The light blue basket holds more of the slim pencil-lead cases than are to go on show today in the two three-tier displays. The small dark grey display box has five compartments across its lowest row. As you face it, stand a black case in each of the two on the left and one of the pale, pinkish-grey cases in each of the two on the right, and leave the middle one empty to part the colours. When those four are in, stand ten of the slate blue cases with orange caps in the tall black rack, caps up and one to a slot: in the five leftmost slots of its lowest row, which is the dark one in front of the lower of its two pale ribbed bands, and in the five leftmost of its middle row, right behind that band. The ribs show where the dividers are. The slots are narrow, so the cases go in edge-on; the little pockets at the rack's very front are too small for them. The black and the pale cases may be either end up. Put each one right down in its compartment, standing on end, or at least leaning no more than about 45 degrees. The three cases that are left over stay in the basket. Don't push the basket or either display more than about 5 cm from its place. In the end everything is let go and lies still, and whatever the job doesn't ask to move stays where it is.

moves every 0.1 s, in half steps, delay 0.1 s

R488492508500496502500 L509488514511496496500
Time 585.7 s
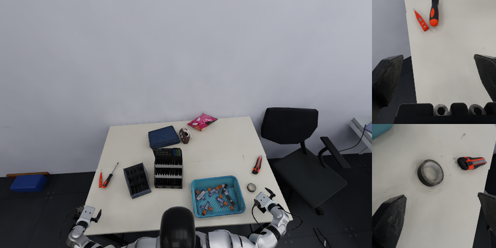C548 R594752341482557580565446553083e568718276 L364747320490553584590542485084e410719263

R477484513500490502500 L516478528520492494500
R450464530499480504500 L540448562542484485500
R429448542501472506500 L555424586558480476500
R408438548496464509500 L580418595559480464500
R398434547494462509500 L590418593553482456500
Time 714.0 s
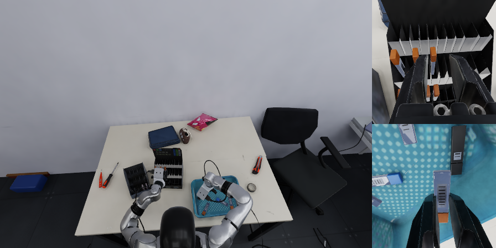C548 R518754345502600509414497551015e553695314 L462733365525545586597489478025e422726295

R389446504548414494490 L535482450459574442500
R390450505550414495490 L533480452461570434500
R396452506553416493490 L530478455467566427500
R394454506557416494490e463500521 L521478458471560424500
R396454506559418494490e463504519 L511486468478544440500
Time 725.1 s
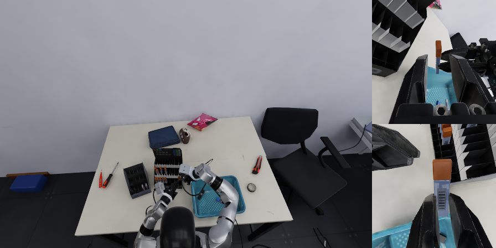C548 R486735353441580506515504599015e542703320 L480728348544522587556417492025e438746279

L518512539
L515514536
L505510524
L501504513
L499502506500498502474
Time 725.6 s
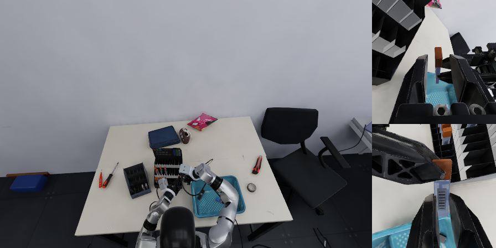C548 R486735353441580506515504599015e542703320 L484730353544522587556417493025e440746283

L499500504500498500474
L497500503500498500488
L497500503500498502495
R500500500500500500514 L497500503500498502496
R502498500500500500514 L497500503500498500495
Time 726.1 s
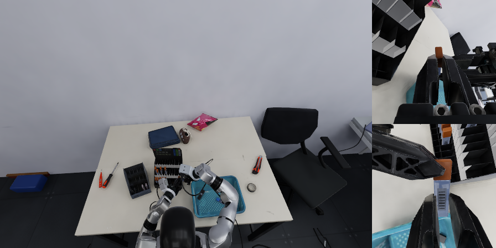C548 R486735353441580506515504599016e543703320 L484730354544523587556418493005e440745283

R515488497500500500511
R528478496
R566470490 L487496503503502513496
R594466484 L476494507507502526496
R619472479 L450490512512500550496
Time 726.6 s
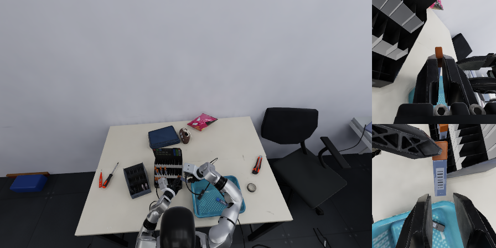C548 R497730353441581508518503598027e549700316 L481730355542524588562422492005e437743285

R624482474 L433486514513500564496
R597490478500494502500 L416480519513496581496
R567490484500494502500 L409478521512492586496
R530496492 L412482520509486580496
R517500498 L416486521505482571496
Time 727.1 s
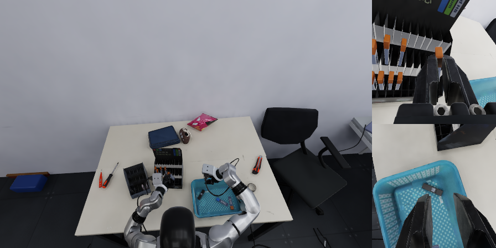C548 R516727348441580506515504599027e561697306 L465727359522534591595470488005e426733291

R504504499 L435494527501482551496
R506504499 L448500534500486537496
R504504499 L468510544499490522496
R506504499e503488495 L480512553501492515496
R504502501e503488495 L492512547501494506496
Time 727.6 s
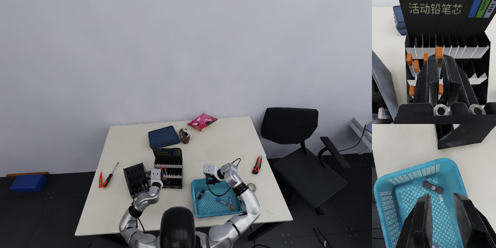C548 R517727348441580505514504599027e562696305 L457727366506537593600496495005e423726296

L494510538501494504496
R498504498 L491502523
L491496512
L490492506
L493490505
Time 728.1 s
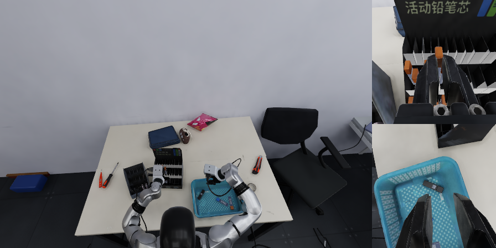C548 R517727348440580505515505599027e562695305 L457730370504538592600498496005e425726298

L493490505
L493490505
L493490503
L493492503
L496494501
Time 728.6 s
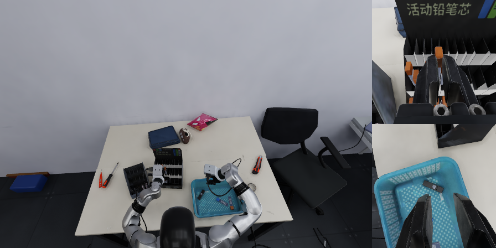C548 R517727348440580505515505599027e562695304 L456729371504537593600498497005e425726299

L498496502
hold
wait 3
L500506500
L498510500
L500518500
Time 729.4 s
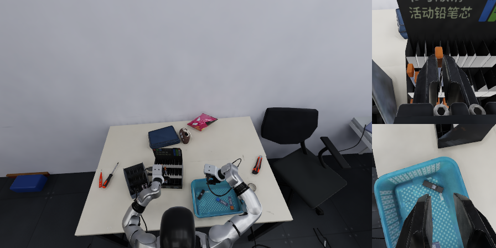C548 R517727348440580505515505599027e562695304 L456729371503536593600498498005e425726298

L500526498
L502528498
L505530497
L505522497
L505516497
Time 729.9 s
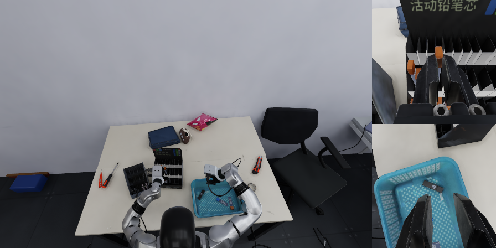C548 R517727348440580505515505599027e562695304 L455732371502536593600498498005e425728297

L507510497
L505510497
L505510497
L505510497
L505510497
L505508497
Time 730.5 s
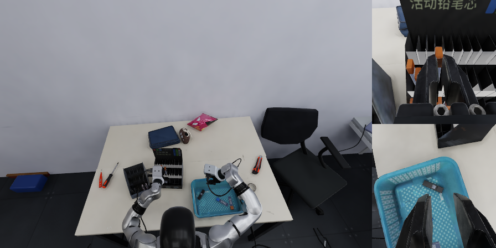C548 R517727348440580505515505599027e562695304 L455732371503535593600498498005e425728297

L505508497
L503508497
L502508498
L502508498
L502506498
L502498498
L502490498
L504492501496502499495
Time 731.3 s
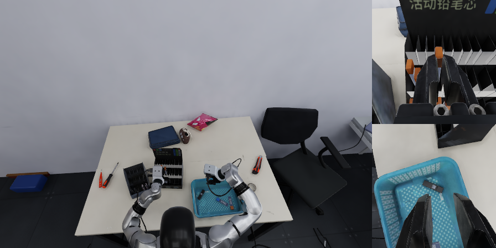C548 R517727348440580505515505599027e562695304 L456733371503536593600498498005e425728297

L503494503
L498492508
L498498508
L496496507506498499495
L494490507
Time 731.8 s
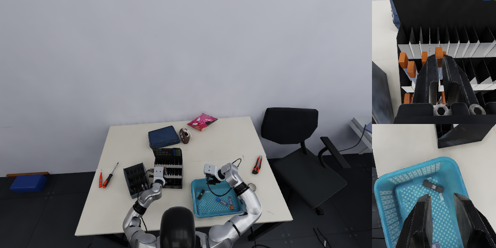C548 R517727348440580505515505599027e562695304 L457736371505540591600498496005e426729297

L494484507506498499495
L495484505505498497495
L495484505505498497495
L495484505505498497495
L495484505506496499495
L495488505
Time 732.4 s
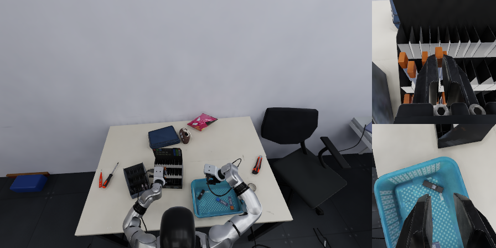C548 R517727348440580505515505599027e562695304 L457736371505539592600497496005e426729297

L497490503
L498492502
L498496502
hold
hold
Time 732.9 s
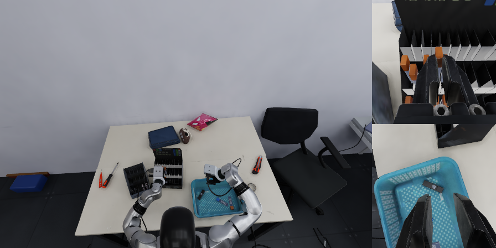C548 R517727348440580505515505599027e562695304 L457735371504538592600497497005e426729297

hold
L500514500
L500528500
L500542498
L503548497
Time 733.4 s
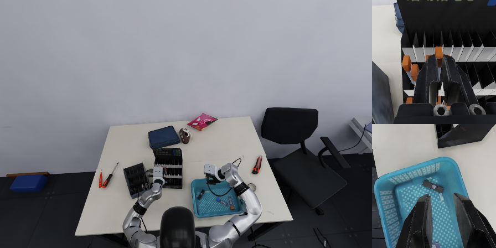C548 R517727348440580505515505599027e562695304 L456737372503537593600498498005e426729296

L504534499496502499514
L504522499496502499510
L505516497496502499507
L505512497
L504506493
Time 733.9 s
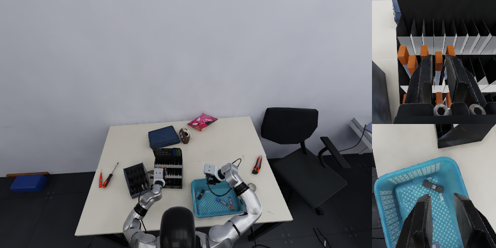C548 R517727348440580505515505599027e562695304 L456740372503537593600498497015e426731295

L503504488
L504488472
L500476461
L503458441
L503450429
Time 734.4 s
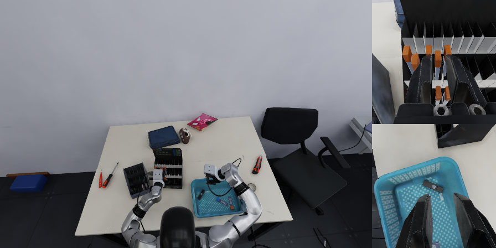C548 R517727348440580505515505599027e562695304 L455735366503537593600498498015e424730293

L505454431
L505466440
L502488464
L502500482
L499510494
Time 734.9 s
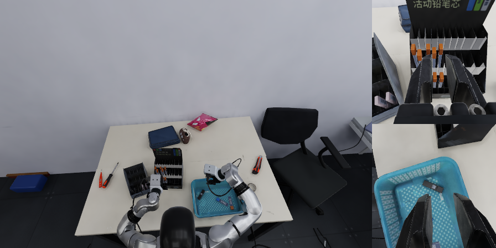C548 R517727348440580505515505599027e562695304 L456726356504536593600497497015e420728291

L499512496
L499510496
L501512496
L500508498
L500506498
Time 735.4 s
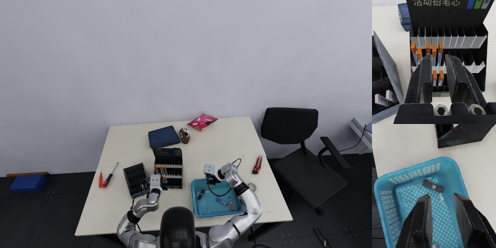C548 R517727348440580505515505599027e562695304 L456727356504537593600497497015e420728291

L500506498
hold
hold
hold
hold
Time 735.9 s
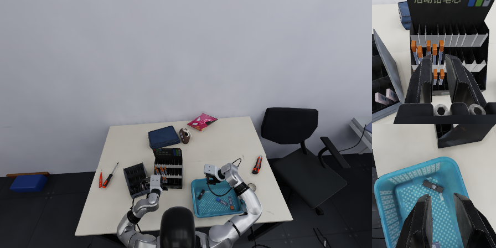C548 R517727348440580505515505599027e562695304 L456728356504538593600497497015e420728291

hold
hold
hold
hold
hold
